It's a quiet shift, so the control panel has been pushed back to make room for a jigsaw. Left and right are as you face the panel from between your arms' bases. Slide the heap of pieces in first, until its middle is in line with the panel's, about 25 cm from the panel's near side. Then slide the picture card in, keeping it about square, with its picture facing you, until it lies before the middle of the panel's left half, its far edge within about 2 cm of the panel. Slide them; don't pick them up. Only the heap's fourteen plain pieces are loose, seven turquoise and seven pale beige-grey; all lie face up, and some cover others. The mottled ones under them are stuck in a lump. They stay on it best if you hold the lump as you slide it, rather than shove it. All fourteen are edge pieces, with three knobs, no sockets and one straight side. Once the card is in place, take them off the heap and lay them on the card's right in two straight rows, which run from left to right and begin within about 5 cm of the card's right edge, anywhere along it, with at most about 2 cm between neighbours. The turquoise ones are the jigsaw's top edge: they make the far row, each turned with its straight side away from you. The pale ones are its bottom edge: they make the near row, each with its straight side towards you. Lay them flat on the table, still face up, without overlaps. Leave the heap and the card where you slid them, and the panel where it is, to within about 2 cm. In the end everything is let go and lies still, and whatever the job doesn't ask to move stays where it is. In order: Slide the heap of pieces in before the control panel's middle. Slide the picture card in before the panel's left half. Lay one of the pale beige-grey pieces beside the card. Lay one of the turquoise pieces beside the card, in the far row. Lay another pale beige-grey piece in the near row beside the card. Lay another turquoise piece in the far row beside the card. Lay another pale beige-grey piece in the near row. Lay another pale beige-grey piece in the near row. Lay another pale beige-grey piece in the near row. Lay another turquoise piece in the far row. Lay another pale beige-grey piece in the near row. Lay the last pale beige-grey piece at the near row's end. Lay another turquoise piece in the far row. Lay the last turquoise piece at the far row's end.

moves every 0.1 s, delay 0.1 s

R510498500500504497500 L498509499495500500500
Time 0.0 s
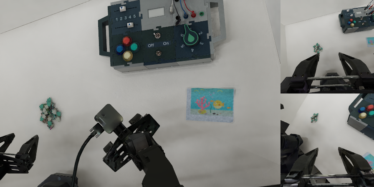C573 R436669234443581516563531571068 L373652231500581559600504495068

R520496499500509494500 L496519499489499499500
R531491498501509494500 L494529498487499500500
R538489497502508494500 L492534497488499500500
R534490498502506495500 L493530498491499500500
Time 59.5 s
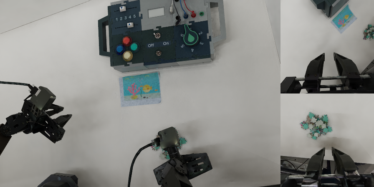C573 R476704210501600501593499536021 L385683247522595524579498438030

hold
R492500505500509501500
R484500509500517501500
R477500512500523500500
R474500514500524500500
R473500514500523500500
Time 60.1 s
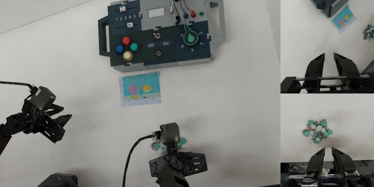C573 R471704213501600500599499515021 L385683247522595524579498438030

R471500514500522500500
R471500513500522500500
R470500512500521500500
R471500512500522500500
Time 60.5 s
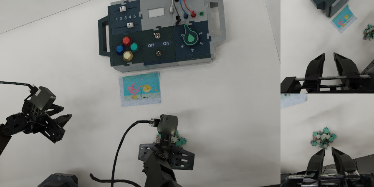C573 R462704219501600500598499481021 L385683247522595524579498438030

R470500512500522501500
R470500513501522501500
R470499513501522500500
R471502511500521500500
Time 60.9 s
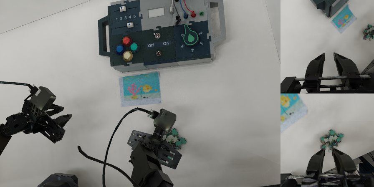C573 R454704223500600499588499452021 L385683247522595524579498438030

R471505511500521500500
R476511509500519500500
R483513506501516500500
R487513503501512501500
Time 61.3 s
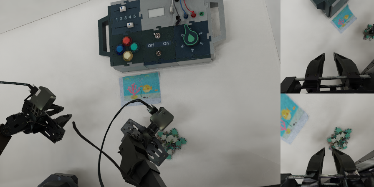C573 R448708227501600498573498431021 L385683247522595524579498438030

R489507502501506501500
R491505500
R492505500
R493506499
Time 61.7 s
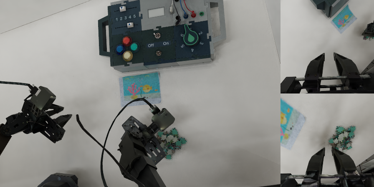C573 R447711227501600499569498427021 L385682247522595524579498438030

R493505499
R493503500
R494503499
R494503500
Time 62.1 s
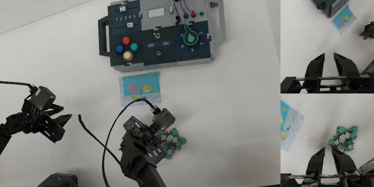C573 R447714227501600498569498427021 L385682247522595524579498438030

R493502500
R493501500
R493501500
R493501500
R494502500
R494502499
R495502499
R494502499
R494502499
R495502499
R495502499
R494502499
R495502499
R495502500
R494502499
R494502499
R495503499
R494502499
R497500499
R500499500500500500500
R499496500
R499493501
R499490500
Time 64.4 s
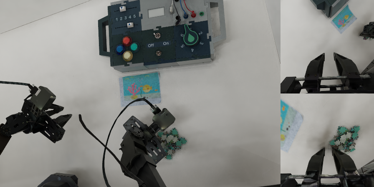C573 R447714227501600498569498427021 L385682247522595524578498438030

R498485501
R501480499
R504478496501499500500
R515483488503495497509
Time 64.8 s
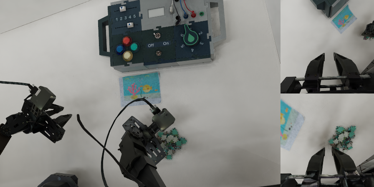C573 R448710227501600498569498427021 L385682247522595524578498438030

R522489483505491495509
R519492482505491495506
R515495485504491495495
R514497488504492496494
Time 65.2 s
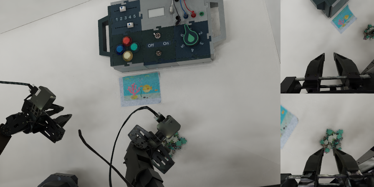C573 R456708221508600503575496434028 L385682247522595524578498438030

R512498489504493496500
R509498490503495497500
R506497492503495497500
R503497495502496498500
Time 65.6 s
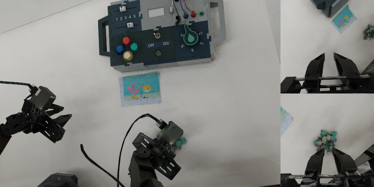C573 R460708218513599507579494438024 L385682247522595524578498438030

R503499495502497498500
R502502495502497498500
R502503495502496498500
R503505495501496497500
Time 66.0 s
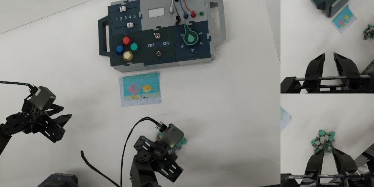C573 R461709218514599509580494441024 L385682247522595524578498438030

R503504495501497498500
R502503497
R501502497
R500501497
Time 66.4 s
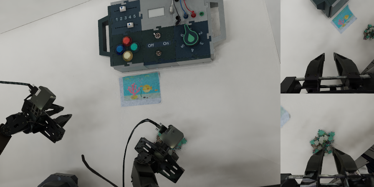C573 R462710217515598510582493443024 L385682247522595524578498438030

R500501497
R500501497
R500501497
hold
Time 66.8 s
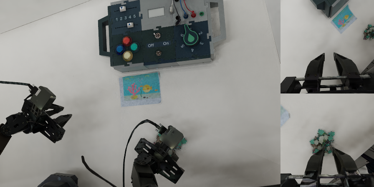C573 R462710216515598510582493443024 L385682247522595524578498438030

hold
hold
hold
R502500500499499499500
R504500500
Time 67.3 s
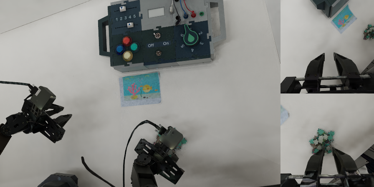C573 R462710216516598510582493443024 L385682247522595524578498438030

R503500500
hold
hold
hold
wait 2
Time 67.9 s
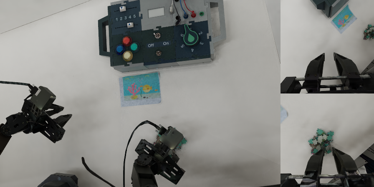C573 R462710216517598510582492444024 L385682247522595524578498438030

R500501501
R500502502
R499503501
R500503501
R499502501
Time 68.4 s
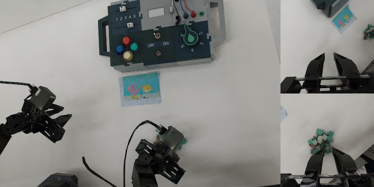C573 R463711216517598510582491444024 L385682247522595524578498438030

R499502501
R500502501
hold
hold
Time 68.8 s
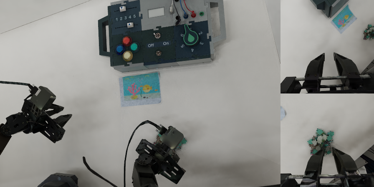C573 R463711216517598510583491444024 L385682247522595524578498438030

hold
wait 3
R500500500500500499487
R499500500500500500487
R499500500500500500493
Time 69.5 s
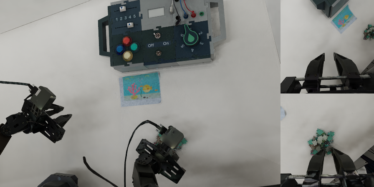C573 R463712216517598510583491444016 L385682247522595524578498438030

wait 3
R500499500500500500506
R500498500
R499495501
R499493501
